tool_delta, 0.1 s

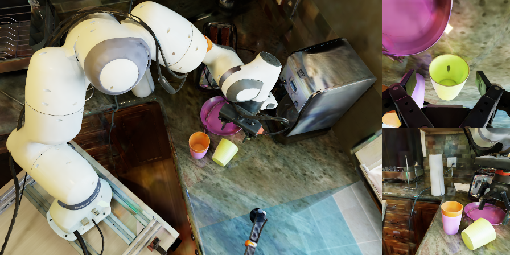R 165 932 452, -19 95 -24, 83 2 -56, 87. Camera 1009, 1 89 46, 100 -1 0

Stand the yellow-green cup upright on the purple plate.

R485503493499496503501
